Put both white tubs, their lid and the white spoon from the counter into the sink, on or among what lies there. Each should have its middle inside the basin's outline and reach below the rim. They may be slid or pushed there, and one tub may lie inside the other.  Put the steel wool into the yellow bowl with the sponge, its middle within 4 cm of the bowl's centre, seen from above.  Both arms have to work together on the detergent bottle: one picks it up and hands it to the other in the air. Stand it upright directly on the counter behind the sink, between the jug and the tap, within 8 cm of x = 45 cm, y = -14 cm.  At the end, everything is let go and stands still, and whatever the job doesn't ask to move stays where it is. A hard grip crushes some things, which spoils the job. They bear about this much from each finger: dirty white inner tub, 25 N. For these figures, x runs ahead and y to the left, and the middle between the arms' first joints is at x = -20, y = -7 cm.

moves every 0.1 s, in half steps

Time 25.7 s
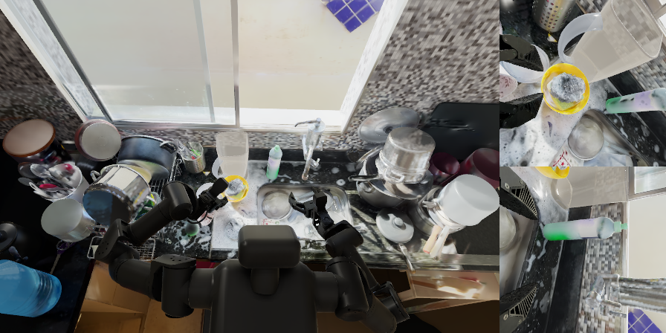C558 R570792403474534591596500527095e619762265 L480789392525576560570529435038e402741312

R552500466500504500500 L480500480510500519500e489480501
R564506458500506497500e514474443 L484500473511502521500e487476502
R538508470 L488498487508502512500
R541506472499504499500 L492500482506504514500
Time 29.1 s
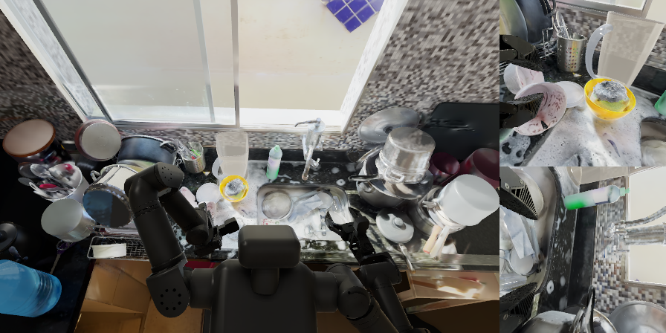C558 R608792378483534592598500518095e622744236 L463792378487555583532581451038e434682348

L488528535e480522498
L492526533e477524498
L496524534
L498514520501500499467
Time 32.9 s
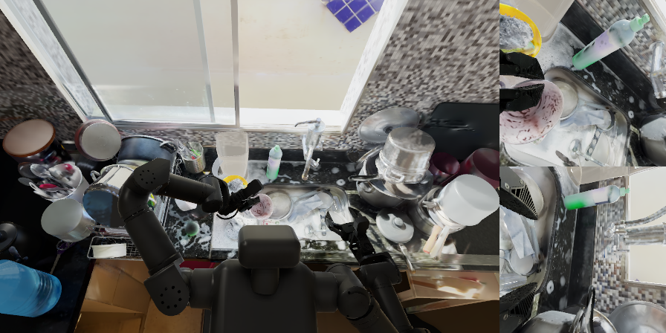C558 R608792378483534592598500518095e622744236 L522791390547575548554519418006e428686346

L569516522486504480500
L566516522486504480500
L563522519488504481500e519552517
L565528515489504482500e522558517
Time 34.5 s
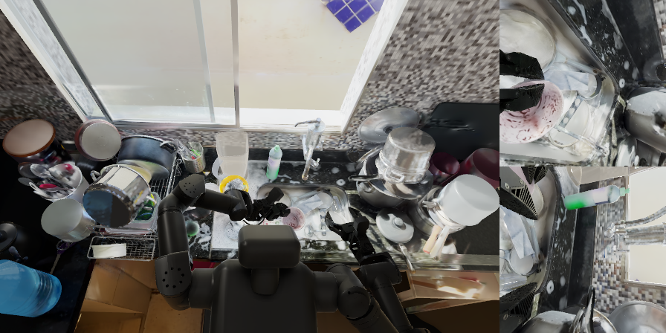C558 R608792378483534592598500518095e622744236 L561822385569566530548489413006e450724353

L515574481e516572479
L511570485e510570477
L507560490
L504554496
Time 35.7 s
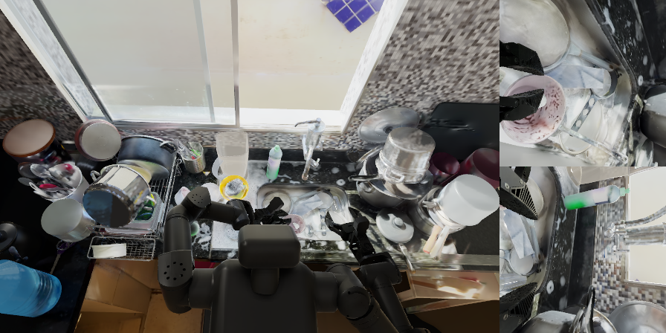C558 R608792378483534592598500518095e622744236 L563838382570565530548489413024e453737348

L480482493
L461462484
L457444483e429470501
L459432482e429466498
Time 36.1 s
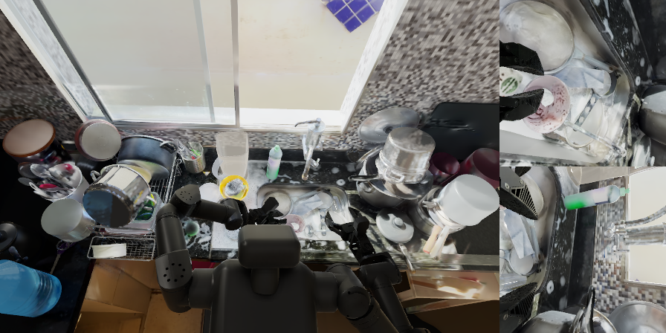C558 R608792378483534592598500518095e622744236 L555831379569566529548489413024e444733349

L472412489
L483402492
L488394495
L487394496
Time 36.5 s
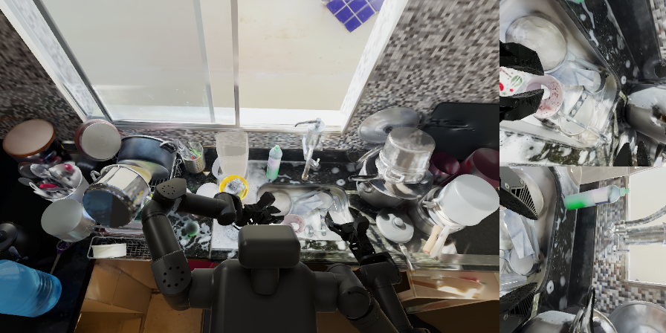C558 R608792378483534593598500518095e622744236 L550812377569566529548488413024e434723349

L494434500e468476493
L500474503e487502494
hold
L501500496
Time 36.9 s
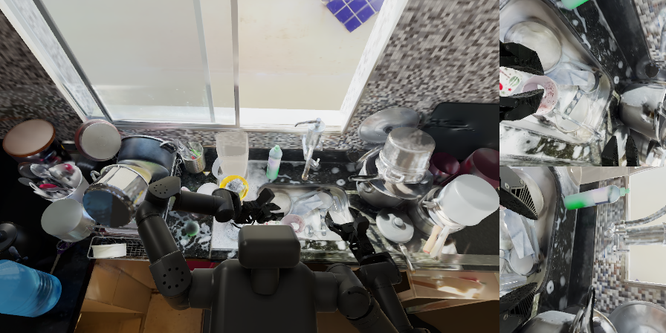C558 R608792378483534593598500518095e622744236 L550807377570565530548489413024e430720348

hold
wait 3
L471494506500494508513
L441490512501486514513
L432482517504486514510
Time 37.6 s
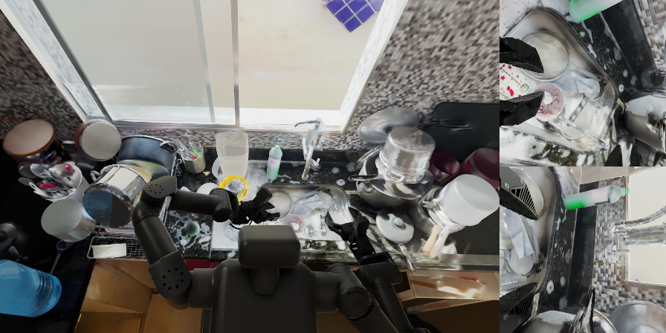C558 R608792378483534593598500518095e622744236 L542806378563570534554492416035e427717347

L459488507502492510500
L459490507502492510500
L441490509502488515500e471490485
L427488515504486517500e465488482
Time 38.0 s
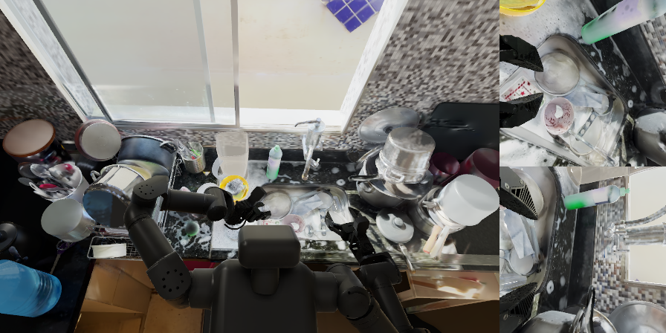C558 R608792378483534593598500518095e622744236 L530804380553575540561500421037e422714345

L464486508502492507500
L461488508502492510500
L441488512502488515500
L430484515502486515500
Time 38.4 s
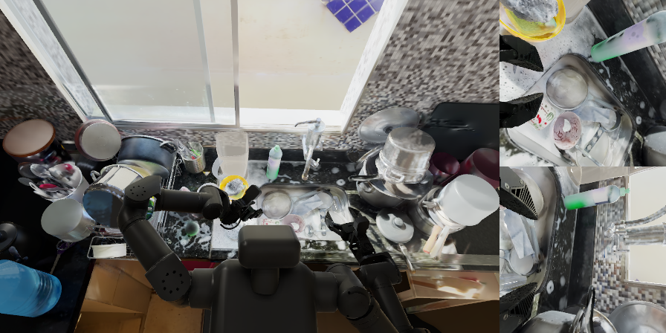C558 R608792378483534593598500518095e622744236 L520802382542579545567506426037e418711342

L458490508503492508500
L458490508502490510500e482498487
L440490508501486514500
L433486512502486515500
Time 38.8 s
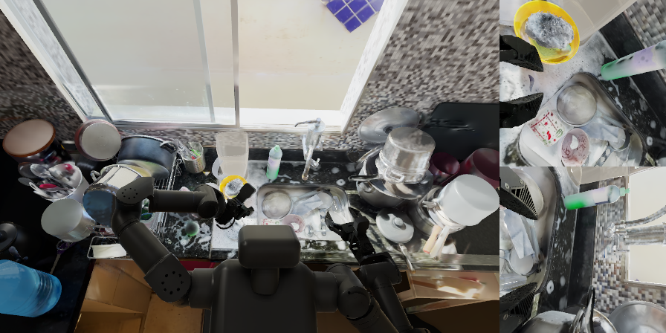C558 R608792378483534593598500518095e622744236 L508800384531582549572514432037e414709340

L461490508502492510500
L461488511502492510500
L440490510502488515500
L429486514504486517500
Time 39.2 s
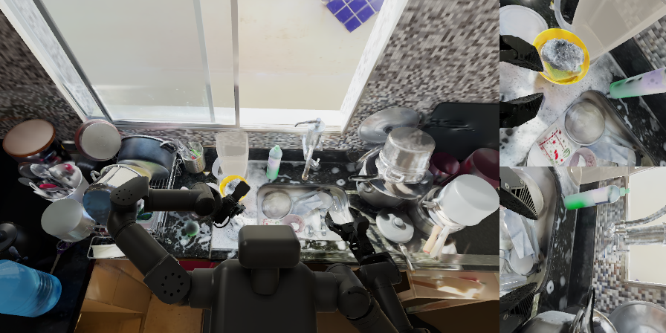C558 R608792378483534593598500518095e622744236 L497798386519583553576522438037e411707338

L459492507502492510500e487502488
L458492508502492510500e487504488
L441490509502486513500
L430486512502484515500
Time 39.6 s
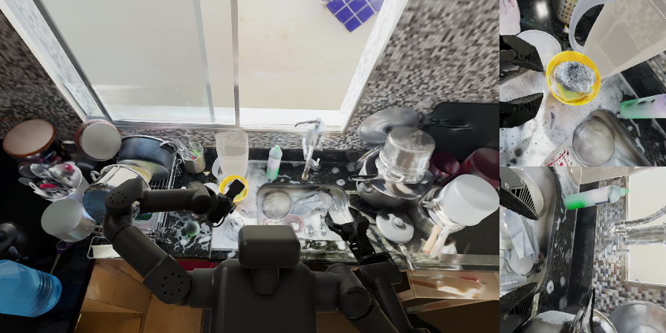C558 R608792378483534593598500518095e622744236 L486796388506583555578530445037e408706335

L461490508502492510500
L457492510502492510500
L437490511501488514500
L427488515504484517500
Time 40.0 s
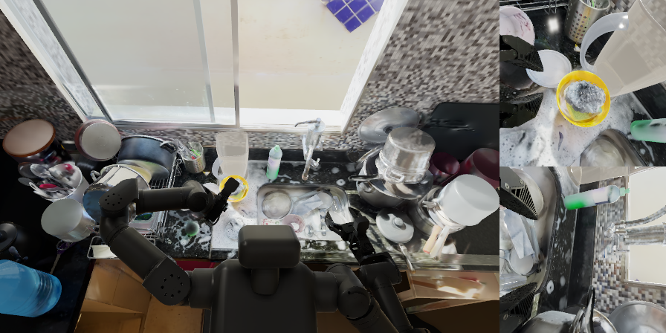C558 R608792378483534593598500518095e622744236 L475794390494582556579538452037e406705333

L457492512502490510500e493504493
L456494507499490510500
L438490512504486514500
L429488514504486517500
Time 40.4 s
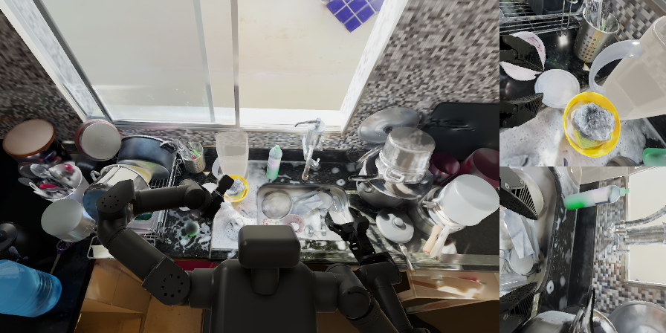C558 R608792378483534593598500518095e622744236 L463792392482580557578547459037e405705332

L456494507499490510500
L457492510502490510500
L438488512504488514500
L431490511502486515500
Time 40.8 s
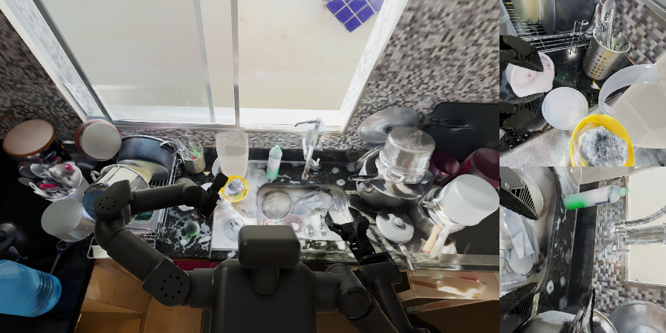C558 R608792378483534593598500518095e622744236 L452790393470577556577554466037e404704331

L454492510501490511500
L462494506500492508500
L462494506500492508500
L465496506500492508500
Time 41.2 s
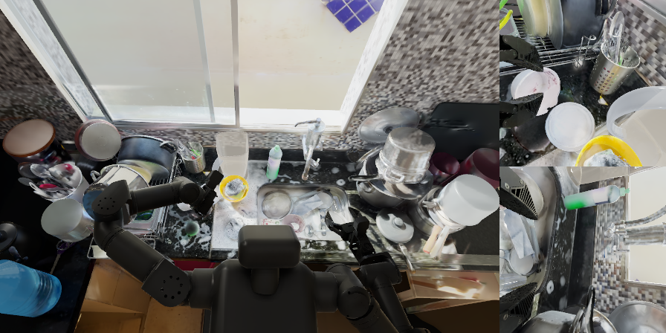C558 R608792378483534593598500518095e622744236 L444788395462575555575559471037e403703330

L471494506502494507500e503480503
L478496504502494504500e503478503
L482494505502496504500
L485496502500496503500
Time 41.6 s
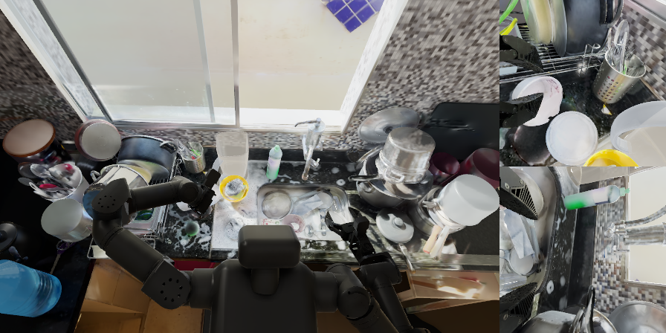C558 R608792378483534593598500518095e622744236 L440788395458573554574562474037e404701330

L483498504500496503500
L483498504500496506500
L482498502500496506500e506480505
L492500500e504480504
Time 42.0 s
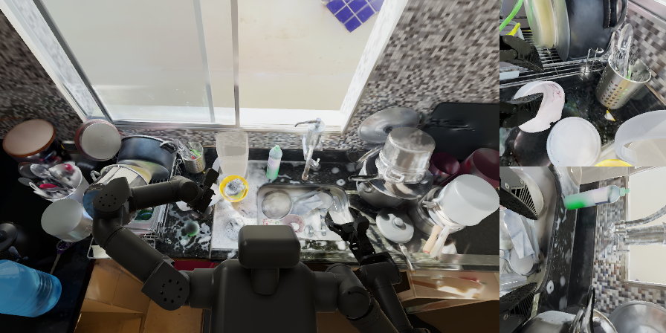C558 R608792378483534593598500518095e622744236 L437787396454572553573564476037e404699331

L495496503
hold
hold
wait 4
L489522509500494500500
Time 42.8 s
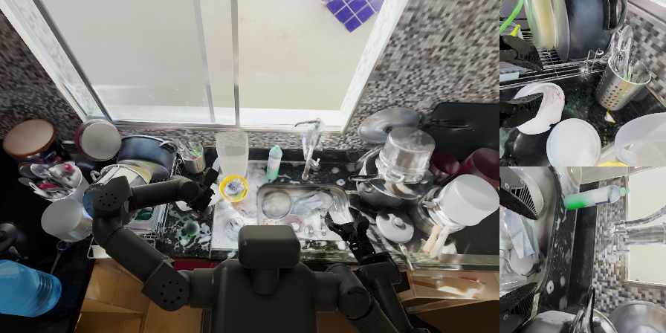C558 R608792378483534593598500518095e622744236 L437788397454571553573564476037e405699331

L480542520500488500500
L476548518500490500500
L477542517
L475536516
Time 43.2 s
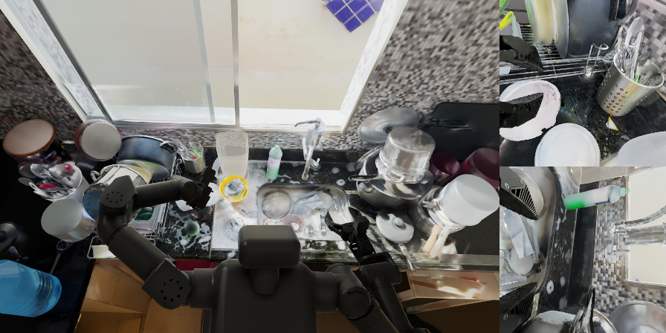C558 R608792378483534593598500518095e622744236 L432796401452571551574564480037e406701333

L476534518e512500511
L485520511499498501462e510496509
L492502503499498501462
L499498501500500500472
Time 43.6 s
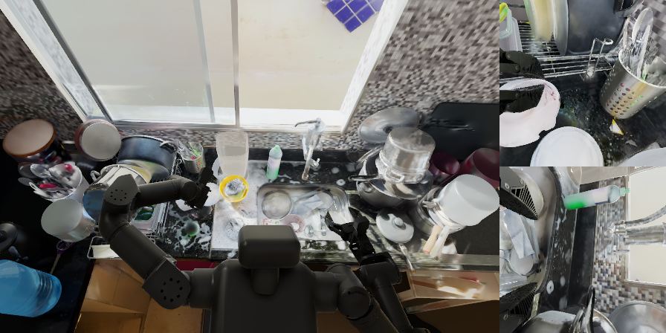C558 R608792378483534593598500518095e622744236 L430799402451572550574564480009e407701334

L500498503500500500491
L500500500500500500492
L500500500500500500492
L500498500500500500492
L501470499
L504442496
L510410498
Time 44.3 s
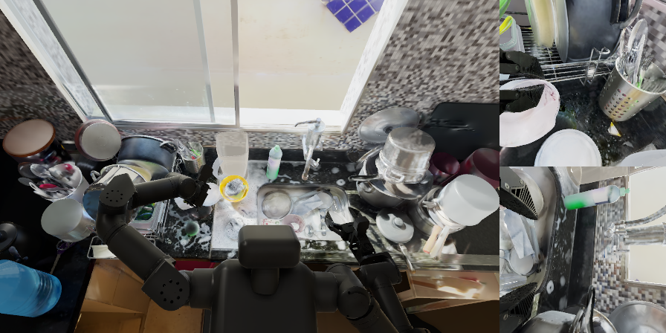C558 R608792378483534593598500518095e622744236 L430792401451572549574564480009e406698333

L512396495
L509430502
L505474507
hold
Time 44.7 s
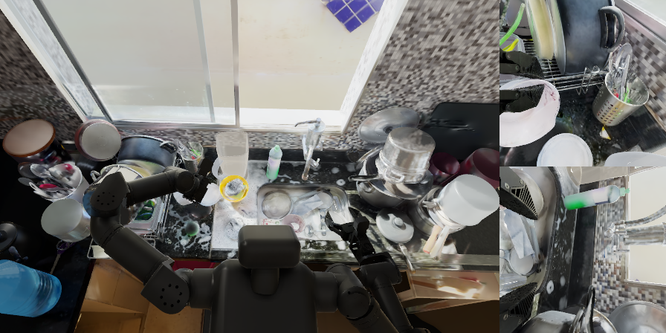C558 R608792378483534593598500518095e622744236 L432781401451572550574564480009e405693331

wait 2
L529490494503502494492
L557480490502502489492
L570474493503502484492
L571472496505504486492
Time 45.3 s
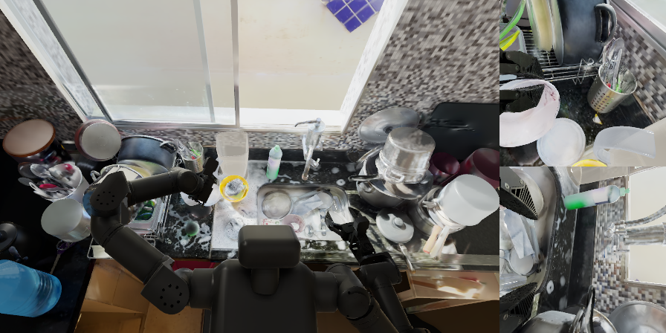C558 R608792378483534593598500518095e622744236 L442778399458575551579558480009e406692331

L570472493505504486492
L572472492505504486492e516470509
L570472493505504486492e519466509
L566472492504504487492
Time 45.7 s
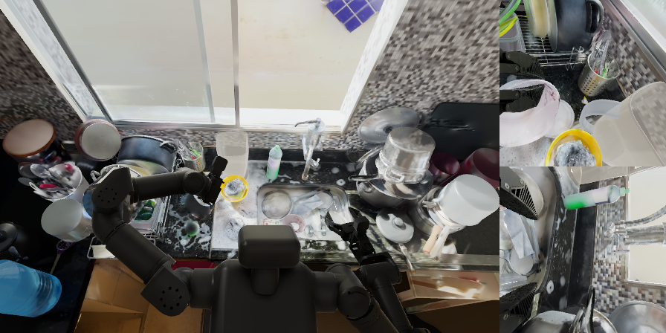C558 R608792378483534593598500518095e622744236 L457773397467578554584550480009e409688333

L567474491504502487492
L572472492505504486492
L572472492503504484492
L572474492503504484492e522472509
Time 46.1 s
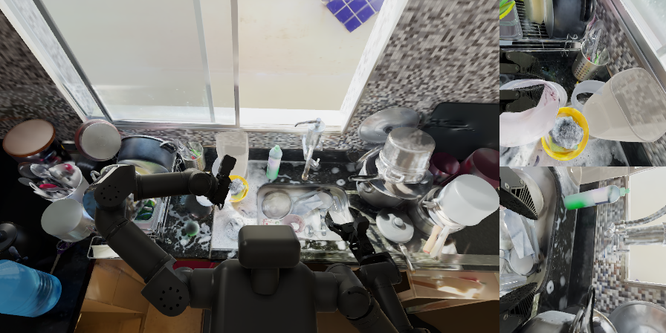C558 R608792378483534593598500518095e622744236 L471768395477580556589541479009e411685335

L545482497504502490492e520468505
L543490500504502490492
L561496501503502484492
L574496499503504484492
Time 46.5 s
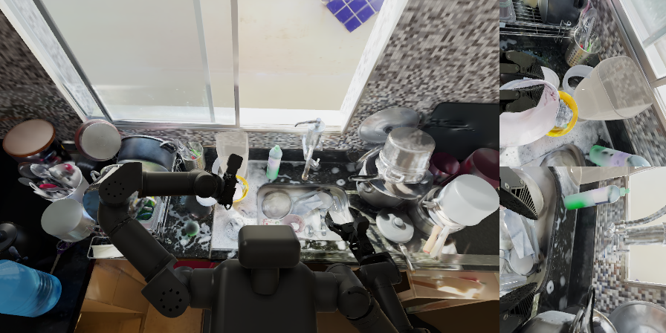C558 R608792378483534593598500518095e622744236 L482765395485580558592533479008e415682337

L571512505503504484492
L570526509503504481492
L561532509502504483492
L555540514502502486492e527520524
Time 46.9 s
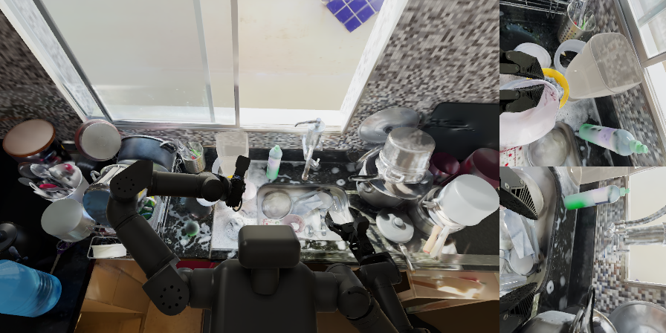C558 R608792378483534593598500518095e622744236 L496770397497579561595522477008e420686342

L553548518502502486492e528526525
L549554517501502487492
L546556517501502487492
L548556519502502486492
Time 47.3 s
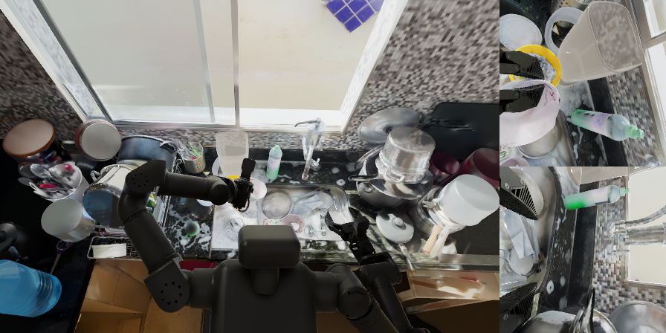C558 R608792378483534593598500518095e622744236 L507779402506577563596512476008e426692346

L548556519502502486492
L546558517501502487492
L546558517501502487492
L545558519501502487492e522560512
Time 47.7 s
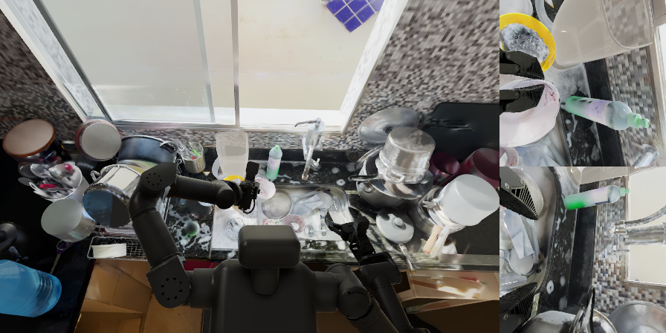C558 R608792378483534593598500518095e622744236 L517789406515575564596503474008e431701350

L529542510500500492492e513546506
L530542508498500490492
L545544519502502486492
L545554522504502487492
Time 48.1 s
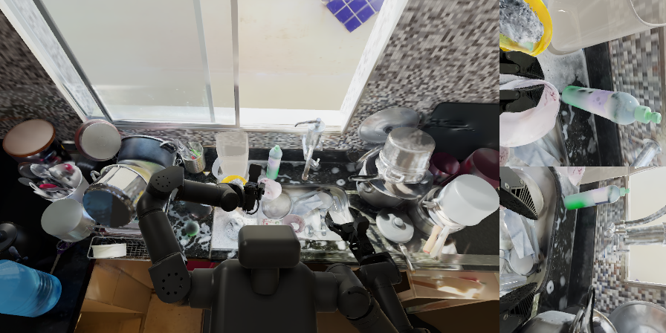C558 R608792378483534593598500518095e622744236 L525797409522573565596495473008e435709352

L528544511501502493492
L529544510500500492492
L541548520502500489492
L546558517501502487492e531564498
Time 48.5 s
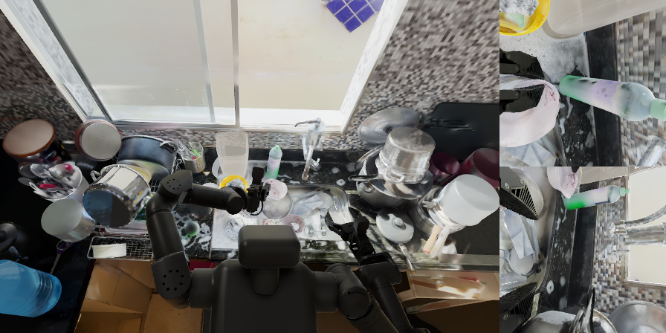C558 R608792378483534593598500518095e622744236 L533806413529570566595488471008e441718352

L529540510501502493492e518548495
L520548507501500493492
L529558510502500491492
L522566506500500494492
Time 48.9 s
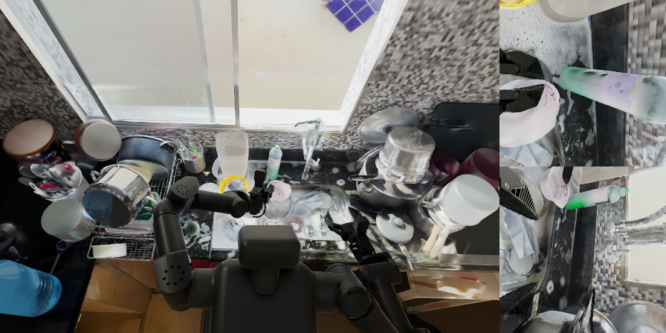C558 R608792378483534593598500518095e622744236 L538816415533567566594483470008e445727351

L510560501
L499556501
L499536499500500500518e505532488
L500514497500500500518e497520492
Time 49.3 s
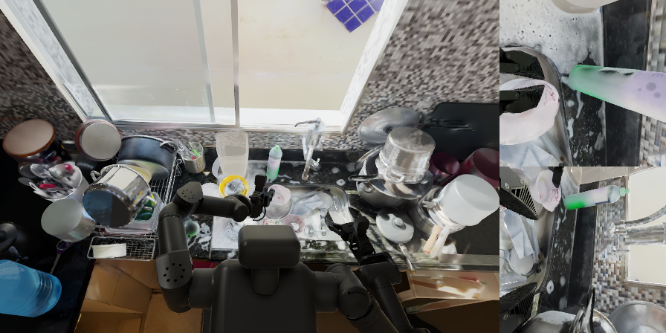C558 R608792378483534593598500518095e622744236 L539824415534567566594482469014e448733350

L500502500499498499515
L497500503500498500506
hold
hold
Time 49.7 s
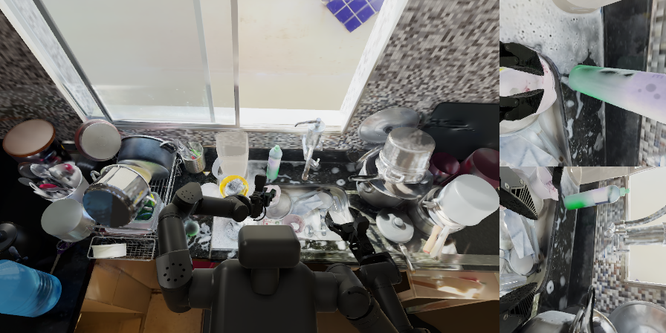C558 R608792378483534593598500518095e622744236 L539825415534567566594482470024e448734349

hold
hold
L491482484
L482464466
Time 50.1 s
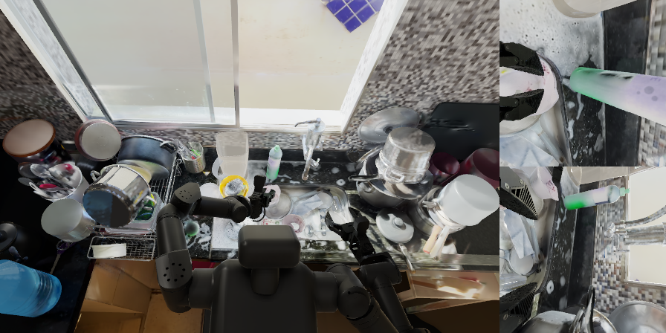C558 R608792378483534593598500518095e622744236 L537823413533567566594483471024e446733349

L482450457
L481446456
L484434458
L486424461
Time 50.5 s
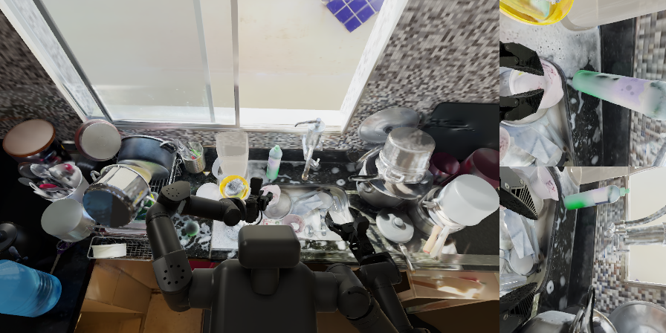C558 R608792378483534593598500518095e622744236 L533811404533567566594483471024e437728349

L495448479e467486492
L501480493e484502494
hold
L501502496
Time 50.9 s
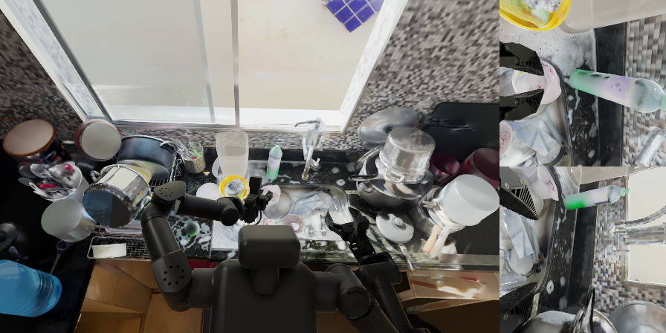C558 R608792378483534593598500518095e622744236 L532806403533567566594482471024e433726348

hold
hold
L476490484499500501475
L452480470496498504475
L437476468497498506483
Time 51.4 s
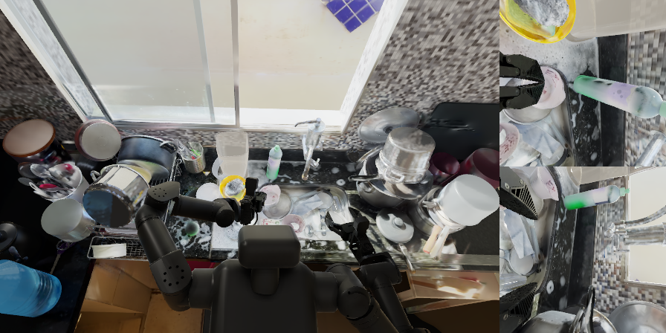C558 R608792378483534593598500518095e622744236 L526804399531569566595484472001e428724346

L462482479
L459484480499498504500
L449480473499498504500
L440476468499498504500e443490465
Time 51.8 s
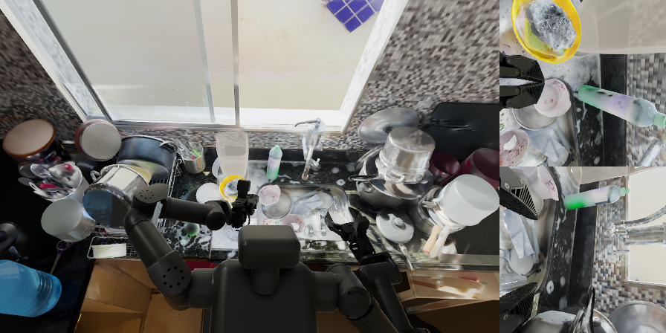C558 R608792378483534593598500518095e622744236 L516800394529570565595486473000e419720342

L461484478e462496474
L461484481497498503500
L446482476496496504500
L435478477497496506500
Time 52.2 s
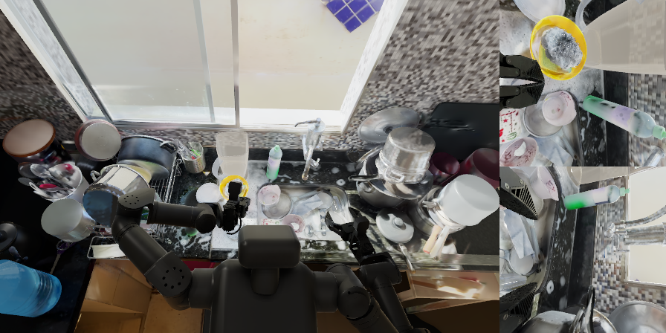C558 R608792378483534593598500518095e622744236 L506797389525572564596488475000e410718335

L458488484
L453496496499498504500e467496465
L439500499497496506500e459496456
L428500503497494506500
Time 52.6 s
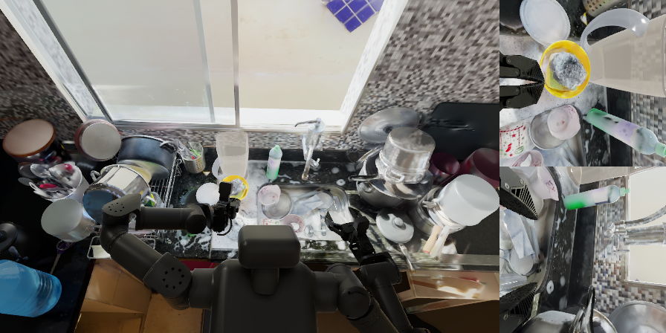C558 R608792378483534593598500518095e622744236 L494797388521574564597492478000e403716328

L456500501
L458506514499498501500
L447518523497498503500
L428522532497494506500
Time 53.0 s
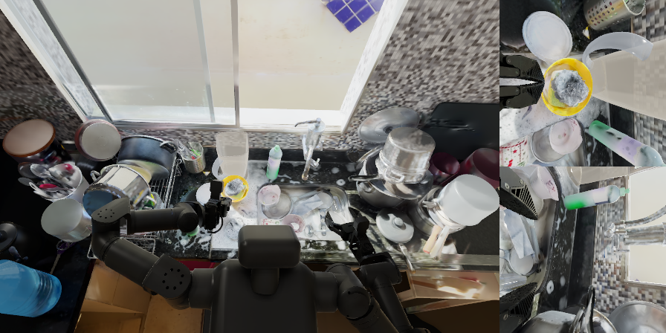C558 R608792378483534593598500518095e622744236 L484799391519576563598494479000e398714322

L454514521499496504500
L457516524499496504500
L449524530497498506500
L438526536497496506500
